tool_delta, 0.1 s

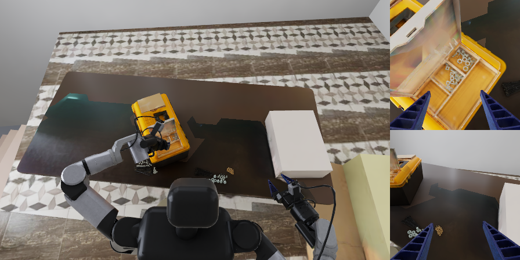R 374 1054 355, -37 26 89, 92 -2 38, 70. L -183 1111 591, 29 76 58, 89 1 -45, 71. Camera 1390, -1 86 51, 100 1 0

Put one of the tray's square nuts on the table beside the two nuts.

R515476554510500499466 L499499509500500500458
